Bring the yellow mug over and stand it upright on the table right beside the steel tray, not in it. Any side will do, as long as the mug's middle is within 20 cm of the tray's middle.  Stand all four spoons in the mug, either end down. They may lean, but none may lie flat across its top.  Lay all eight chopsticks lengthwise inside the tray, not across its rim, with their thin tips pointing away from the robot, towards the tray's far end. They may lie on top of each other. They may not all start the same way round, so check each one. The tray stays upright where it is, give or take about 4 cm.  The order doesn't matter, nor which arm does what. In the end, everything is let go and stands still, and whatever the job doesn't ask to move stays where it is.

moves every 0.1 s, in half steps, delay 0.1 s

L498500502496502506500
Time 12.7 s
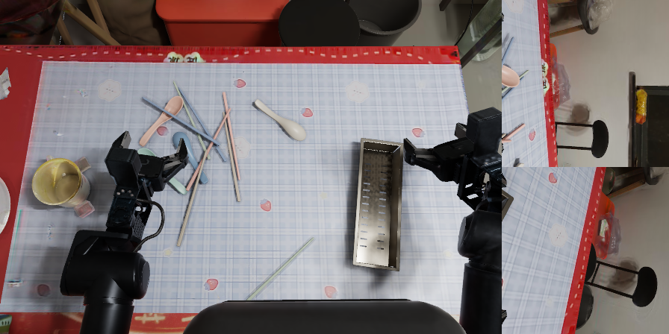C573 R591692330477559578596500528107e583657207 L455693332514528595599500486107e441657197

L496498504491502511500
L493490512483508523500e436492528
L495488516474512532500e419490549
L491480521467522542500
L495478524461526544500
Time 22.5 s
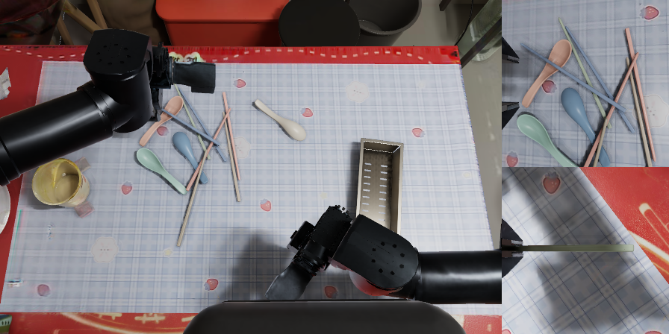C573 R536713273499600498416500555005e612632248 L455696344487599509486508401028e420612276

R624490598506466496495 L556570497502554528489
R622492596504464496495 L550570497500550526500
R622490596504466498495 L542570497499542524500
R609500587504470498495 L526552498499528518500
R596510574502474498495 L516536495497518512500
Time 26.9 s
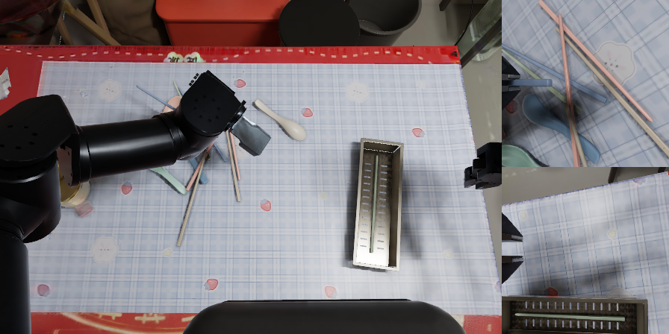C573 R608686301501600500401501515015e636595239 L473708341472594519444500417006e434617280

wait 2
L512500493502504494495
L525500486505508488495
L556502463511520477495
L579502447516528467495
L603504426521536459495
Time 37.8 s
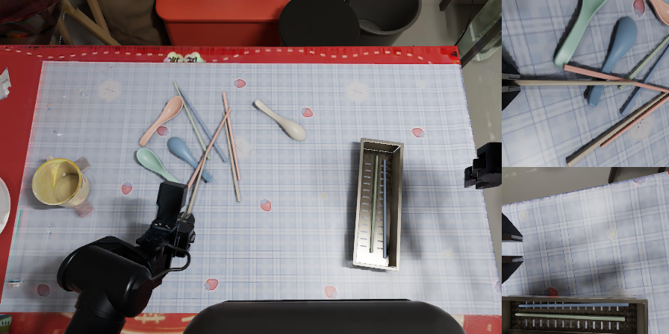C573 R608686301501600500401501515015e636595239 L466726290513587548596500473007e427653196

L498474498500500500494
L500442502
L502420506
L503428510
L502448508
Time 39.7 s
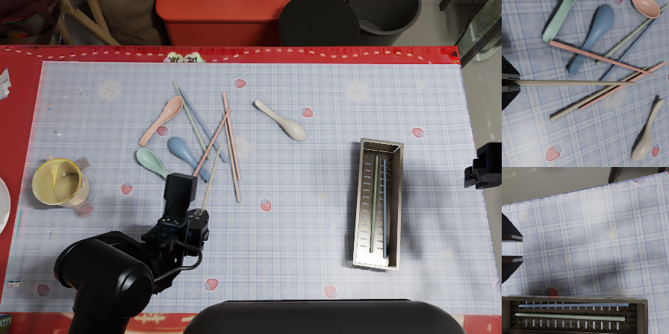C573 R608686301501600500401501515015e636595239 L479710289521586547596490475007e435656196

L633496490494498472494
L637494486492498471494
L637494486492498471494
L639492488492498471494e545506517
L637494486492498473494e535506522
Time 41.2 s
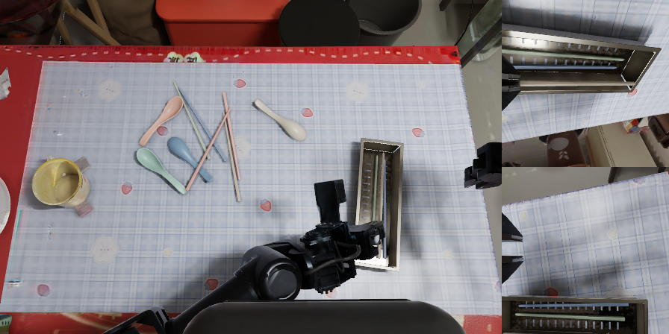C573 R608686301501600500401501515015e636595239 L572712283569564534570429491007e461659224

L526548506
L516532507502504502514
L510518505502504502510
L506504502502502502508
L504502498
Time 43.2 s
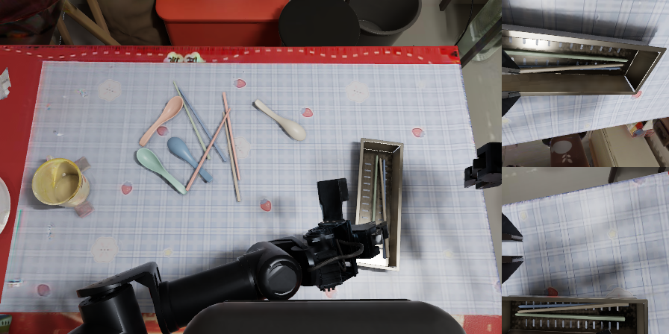C573 R608686301501600500401501515015e636595239 L566708283566568532574434489022e451655239

L392476558500512526500
L375488580502512532500
L373492582500512534500
L373498584498512534500
L372502586498514534500
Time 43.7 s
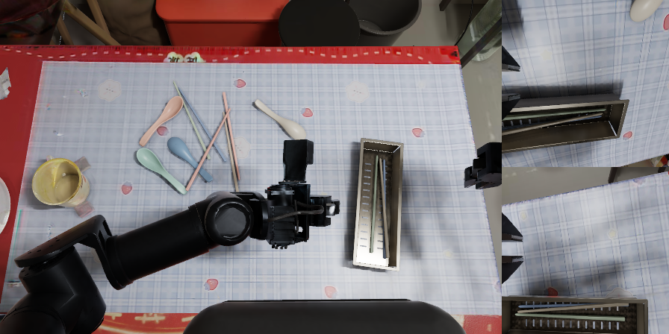C573 R608686301501600500401501515015e636595239 L538707297548585521587455480024e436647253

L366508586498514534500
L366506586498514534500
L367512584496514534500e493450552
L371514580494514534500e507450553
L373518578492514532500
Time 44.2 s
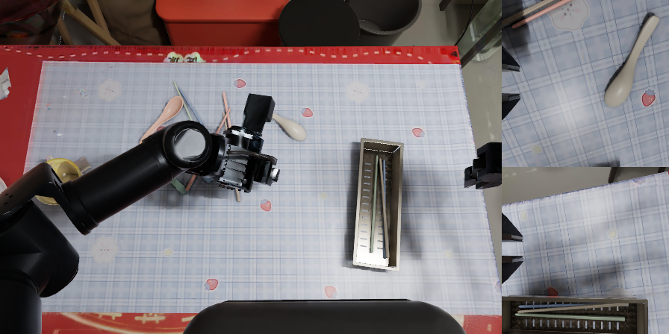C573 R608686301501600500401501515015e636595239 L505711315523597510593481468024e432633267

L375518578492516532500
L385520571492514530500
L402516562492512526500
L433510542493508520500
L454504529497504514500
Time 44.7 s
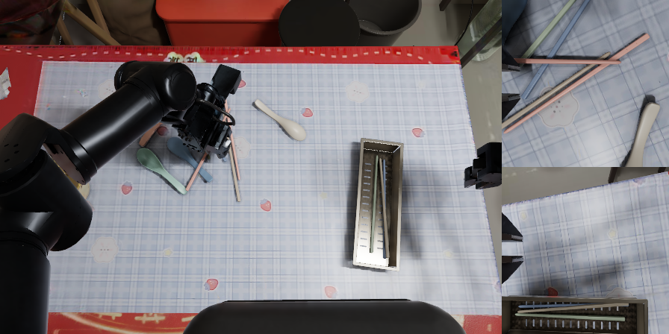C573 R608686301501600500401501515015e636595239 L480716329502600501591498458024e440622278

L479502515500502506500
L490500505
hold
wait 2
L500508498
L500516498
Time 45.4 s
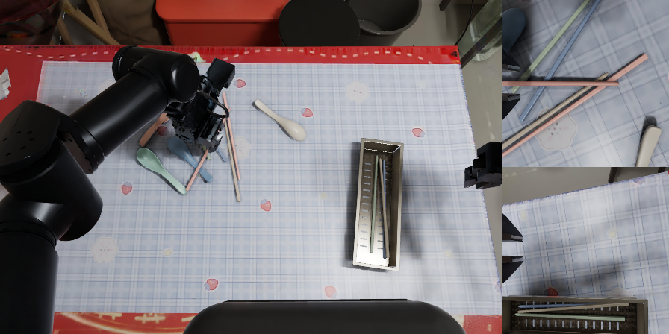C573 R608686301501600500401501515015e636595239 L477717331500600501590500457024e444619280

L500528498
L498538498
L498536496
L498530496
L498522498
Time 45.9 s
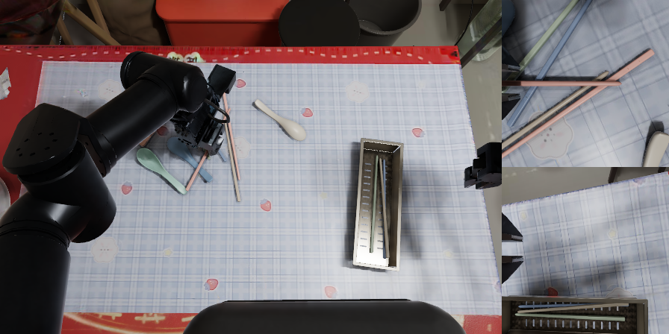C573 R608686301501600500401501515015e636595239 L477724331500600501590500457024e449621280

L498516498
L498508498498500500477
L500504498498500500477
L498500500500500502486
hold
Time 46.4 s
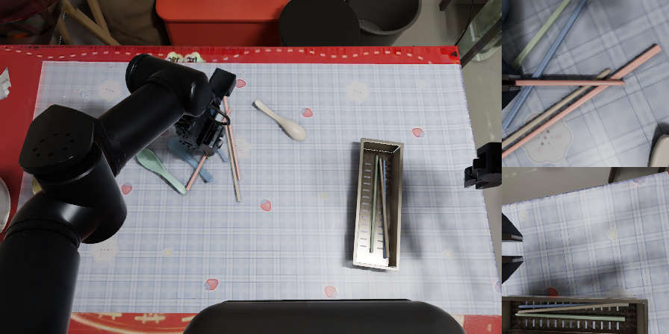C573 R608686301501600500401501515015e636595239 L477726331499600500590500457006e451621280

hold
hold
L500486500
L500474500
L502446502
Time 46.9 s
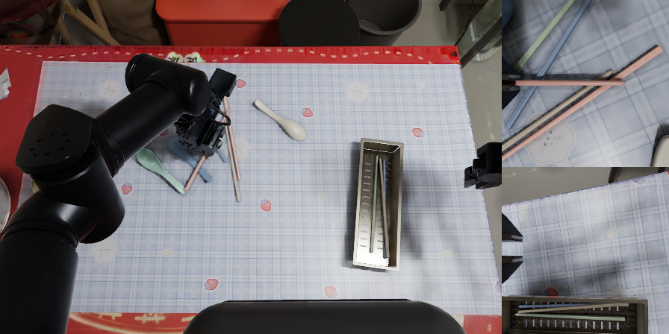C573 R608686301501600500401501515015e636595239 L477724331499600500590501457006e449621280

L502426502
L502434508
L502454508
L502478502
L502492502
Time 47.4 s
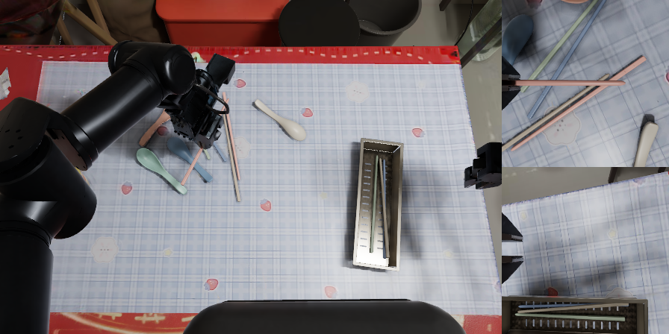C573 R608686301501600500401501515015e636595239 L477711331499600500590501457006e442618281

hold
hold
hold
R484500501502500506518 L510494501500498494496
R470502502501500510518 L520488501499494488496
R436502506503500520513 L542480501495488478496
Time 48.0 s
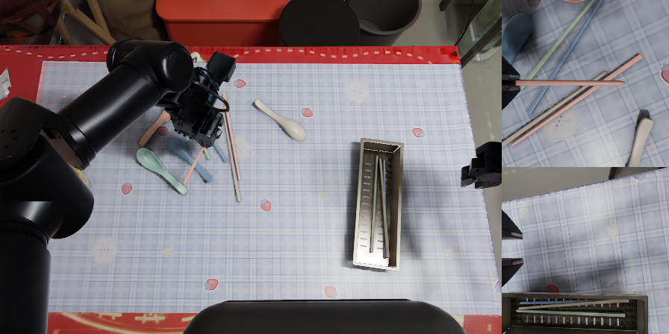C573 R606686301497600501401497516030e636596240 L479710331503600500591497458006e441618281

R407506508504500528500 L562474500494482470496
R379508513506500536500 L578474501490476461496
R365510512506500540500 L584478499487474455496
R357514511505498542500 L582488499486476459496
R357518509505498542500 L574494499486480465496
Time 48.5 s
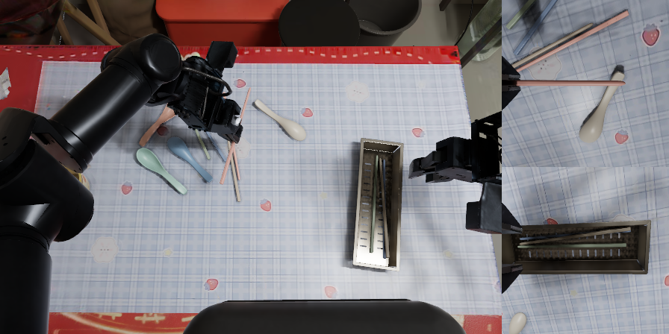C573 R576687306465594507408465515033e633601243 L498703331537593495590463478005e441620280

R359520509505498542500 L552500497489486475496
R359522507505498542500e469562522 L532502500493490486496
R359524507503498542500e461570522 L514504499496496494496
R359528507503500544500 L506502498
R361532508503500542500
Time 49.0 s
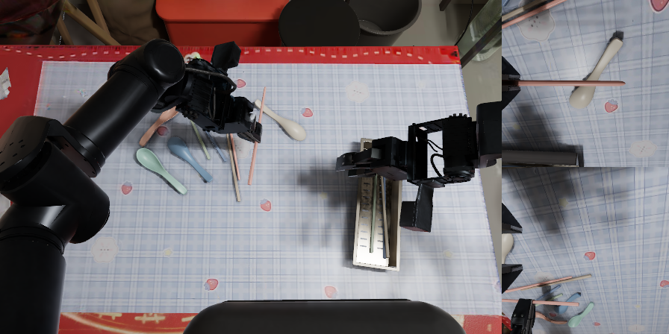C573 R544690309435576511425434511033e626612249 L506703331549587493586450486006e444621280

R363534508504500540500
R375534506504500534500
R387536505502498528500
R410536504499498516500 Le498490504
R426536503500500508500 Le498490506
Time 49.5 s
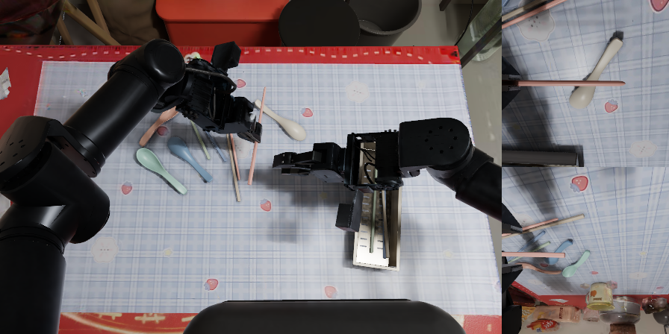C573 R512698313415552513449414508033e610627256 L507703331550586493585449487006e444621280

R444528505e453534507 L492502502
R456528501
R470518500
R480512499
R490508499500500500467
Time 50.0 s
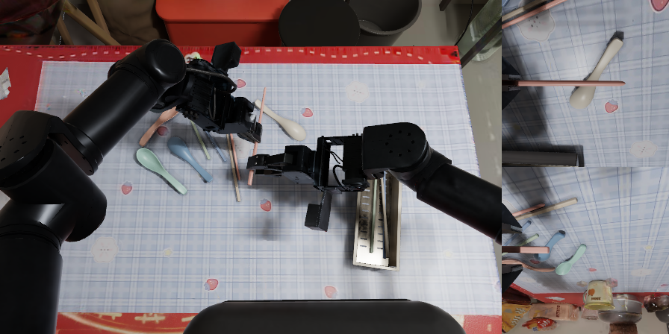C573 R503703314415550514451413507033e601633258 L506703331549587493586451486006e444620280

R496506500498500500467
R500504498498500500478
R500502498500500500494
R500502498500500500494
R500502498500500500494
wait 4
L500500500500500500518
L500500500500500500518
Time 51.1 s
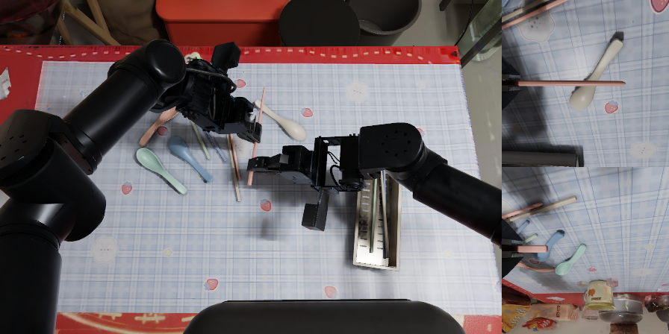C573 R502704314414550514451413508006e600633258 L506703331549587493586451486008e444620280

L500500500500500500514
hold
hold
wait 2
L496492500
L492484502
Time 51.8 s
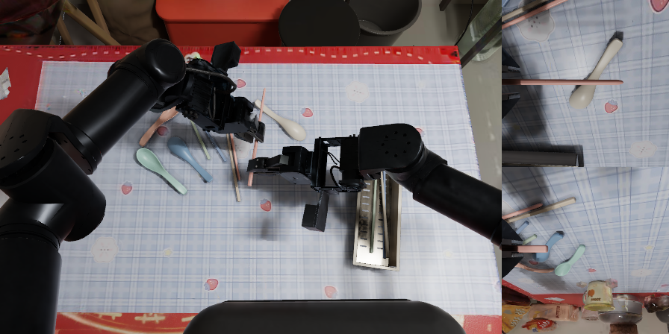C573 R502704314414550514451413508006e601633258 L506703331549587493586451486021e442620280

R512500493500500494494 L482470503500498502500
R527502486499500490494 L474460504500496504500
R560506470497500482494 L466470504497486512496
R585510457496500472494 L462484500497476520500
R612512443494500464494 L462514494498464530500
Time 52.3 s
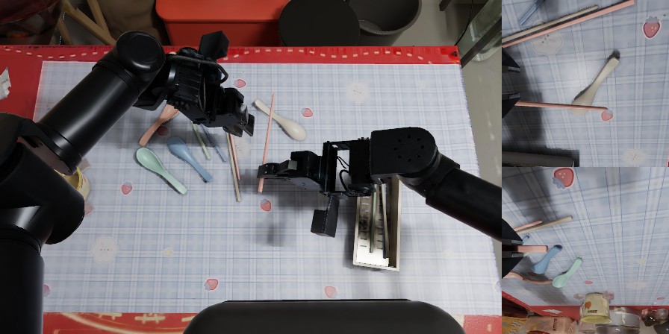C573 R512705308422562512439421509006e609630254 L498696332540592496591460496019e435622277

R622510433494500462494 L463538490498456538500
R631510430492502459494 L465560480500450540500
R629512428493502457494 L463570482506446540500
R629512430493500457494 L467574480508452535500
R629512428492500459494 L473570480510458529500
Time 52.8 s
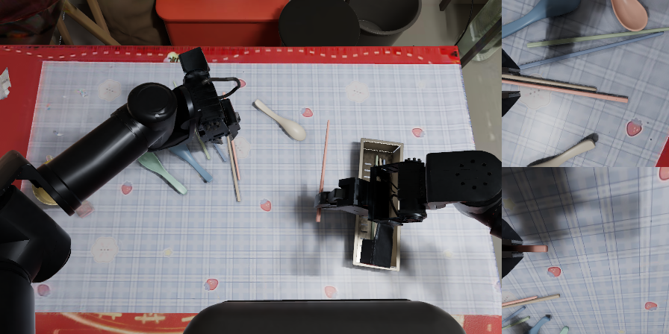C573 R544708292450586508415450513006e626619243 L486710332503599511592493539018e430632267

R616518437494500464494 L487552483507472520500
R602526442494500466494 L497538484503484512500
R567544458495500476494e508502474 L500518494502492504500
R542558471497500484494e495522486 L500510494
R513562481496500494494 L500504496
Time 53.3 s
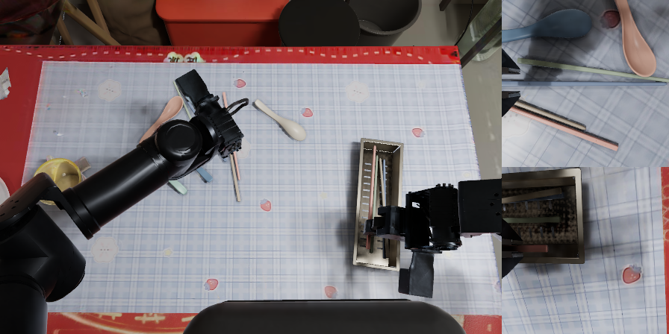C573 R566716281474596505405473514006e632614235 L484717330491599515585500552018e432638263

R499558490
R494540498498500500514
R496526498498502500510
R498512500500500500508 Le496490508
R498506498 Le496490508
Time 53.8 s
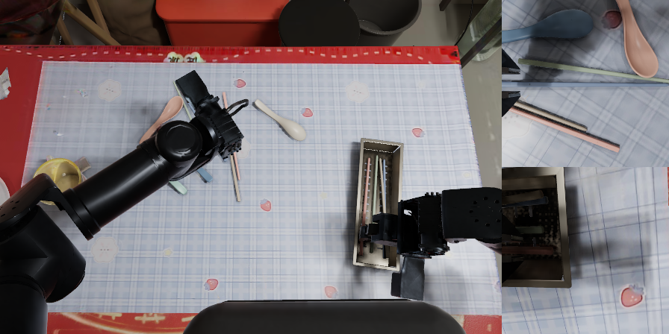C573 R566725280475597504405474515015e629619236 L484718330491599514585500553018e432638263

L496498504
hold
hold
hold
hold
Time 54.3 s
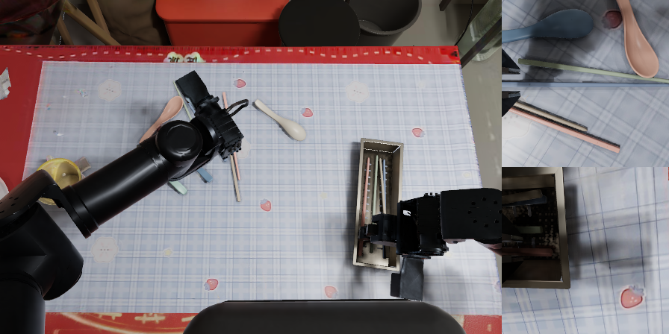C573 R565725280475597504405474515015e629619236 L484718330491599514585500552018e432637264

hold
hold
R502492500 L500508500
R504482500 L500516502
R508460500 L498528502
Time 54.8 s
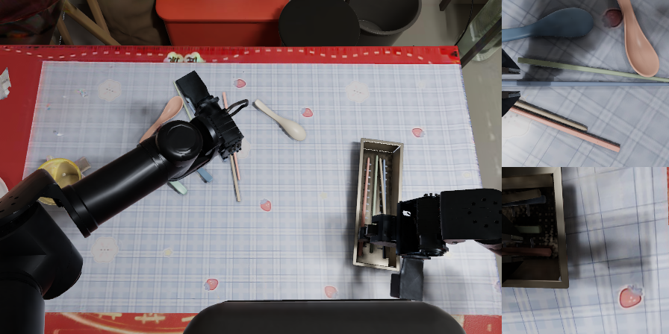C573 R565724279475597504405474515015e630617235 L484719330491599514585500553018e432637264

R510442503 L498536502
R526424506 L498534502
R540414504 L498530500
R568410508 L500520500
R584410507 L500514500
